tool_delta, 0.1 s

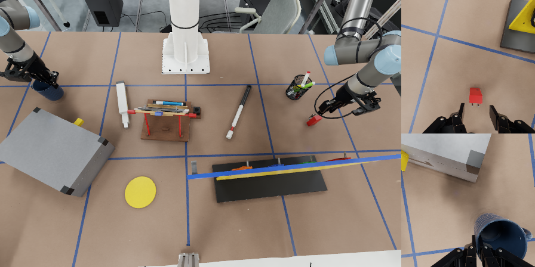R -636 716 553, 0 100 0, -100 0 9, 8. L 587 686 429, 0 100 0, -96 0 -29, 54. Camera 804, 4 91 41, 100 -5 0

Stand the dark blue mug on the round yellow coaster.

R525464442500499501492 L500500500500500500499
